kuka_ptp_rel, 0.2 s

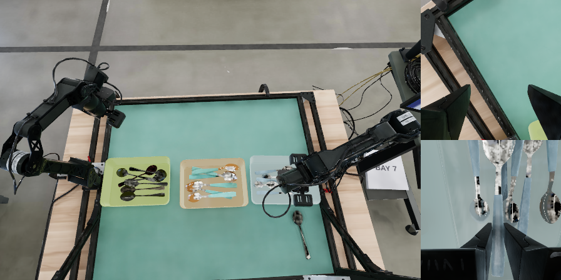R joints 20 66 35 -60 0 25, -53 -323 60, 0 -2 -100, 100 -8 0, 12. L joints 71 77 57 -63 -1 10, 227 387 129, 12 -3 -99, -48 -87 -3, 60. Camera -254 4 988, 40 -2 -92, -5 -100 0

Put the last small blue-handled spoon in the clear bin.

R: PTP_REL {A1 0.42, A2 -0.06, A3 -1.27, A4 1.72, A5 0.29, A6 0.40}
R: GRIP(26.0)
L: GRIP(59.6)
